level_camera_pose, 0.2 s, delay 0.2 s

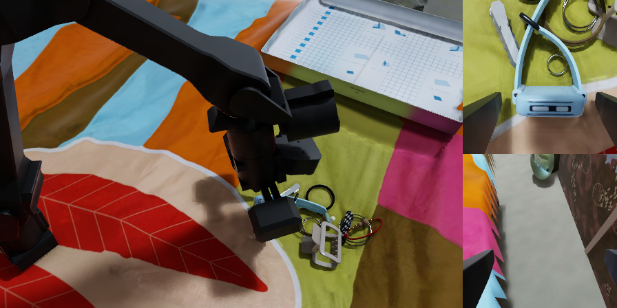R 639 256 -28, 48 65 59, 77 0 -63, 86. L 50 501 368, 16 99 4, 24 0 -97, 72. Camera 549, 0 72 69, 100 0 0
R660564243548565559577500437086 L512625342516599504524500403072

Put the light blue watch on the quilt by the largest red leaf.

L513627342517599505524500403072
